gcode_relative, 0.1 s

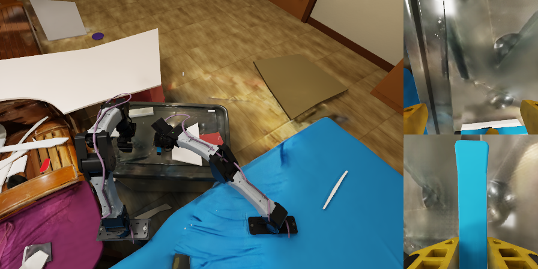R 413 197 527, 35 44 -83, 6 -89 -45, 21. L 383 324 588, 0 -1 -100, 100 0 0, 80. Camera -163 15 1471, 55 -4 -83, -3 -100 2

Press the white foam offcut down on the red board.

T1 G91 G1 X0.9 Y1.0 Z-6.6 A0.2 B-0.1 C0.0 S0.0
T2 G91 G1 X0.5 Y-0.2 Z-0.1 A0.0 B0.0 C0.0 S79.8
